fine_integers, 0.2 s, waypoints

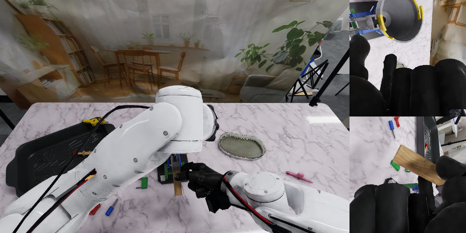R 345 -21 186, 12 98 13, -46 -6 89, 19, tips -14 -133 185, 0 -163 192, -24 -135 99, -2 -129 88, 10 -129 84. L 412 -47 275, 5 41 -91, 75 -62 -23, 31, tips -17 135 199, -4 170 190, -23 135 90, -9 132 79, 7 126 76. Camera 96 -11 705, 68 0 -73, 0 -100 1
34453,-2050,18570,-3069,18001,19917,1907,-1404,-13307,18474,5,-16322,19178,-2376,-13481,9868,-244,-12914,8829,1036,-12874,8424,41190,-4694,27458,-25231,-11264,-3102,3111,-1719,13539,19867,-355,17041,19025,-2262,13459,8969,-947,13213,7923,681,12588,7580

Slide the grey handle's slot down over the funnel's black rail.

34449,-2150,18363,-3028,18072,19907,0,-1441,-13322,18475,-2,-16337,19187,-2377,-13482,9867,-250,-12919,8823,1036,-12873,8425,41194,-4688,27460,-25232,-11265,-3108,3468,-1651,13565,19850,-316,16971,18984,-2263,13460,8968,-949,13215,7922,680,12588,7579
